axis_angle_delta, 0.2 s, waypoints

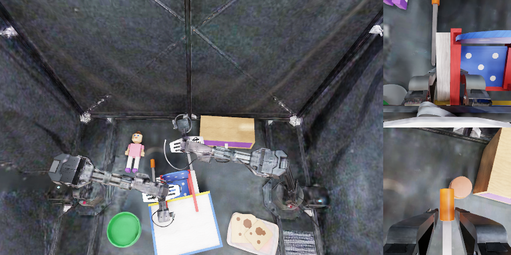R 214 12 140, 41 8 -91, 22 -98 2, 20. L -12 115 124, 15 6 -99, 22 -97 -3, 28. Camera -231 -23 1260, 43 1 -90, 2 -100 0

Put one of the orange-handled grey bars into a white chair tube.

right position: -1.0 0.1 2.0; rotation: 0.98 -0.19 0.01 2.6; gripper: 0.0
left position: 0.0 0.0 0.0; gripper: 0.0
